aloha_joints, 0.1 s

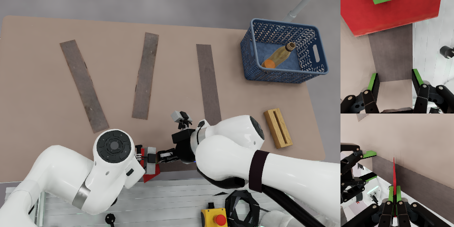R joints 42 0 17 -141 79 154 -19, 255 86 49, -12 65 -76, 12 -75 -66, 4. L joints -23 -28 -19 -169 -12 142 62, 252 212 7, 1 -1 -100, -100 -3 -1, 64. Camera 146 208 857, 31 -21 -93, -5 -98 20
[-0.394, -0.494, -0.339, -2.945, -0.217, 2.483, 1.091, 0.73, 0.730, 0.006, 0.291, -2.454, 1.381, 2.688, -0.324, 0.05]

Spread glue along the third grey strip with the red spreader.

[-0.394, -0.494, -0.339, -2.945, -0.217, 2.483, 1.091, 0.28, 0.731, 0.012, 0.292, -2.452, 1.403, 2.692, -0.346, 0.00]
